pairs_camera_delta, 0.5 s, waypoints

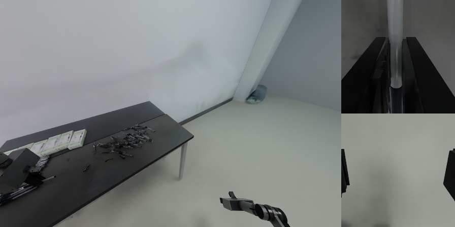R 395 607 663, -2 58 81, 100 2 1, 72. L -638 328 461, 0 82 57, 40 52 -75, 8. Base. Camera 588, -1 -82 -57

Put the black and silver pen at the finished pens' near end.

R: position x=+0 y=+0 z=+0 rotation rx=-0.1 ry=+0.0 rz=+0.0 | L: position x=-82 y=+55 z=-34 rotation rx=+0.1 ry=-10.4 rz=-7.2 grip=-2 | base forward=+0 left=+0 turn_left=+0.1
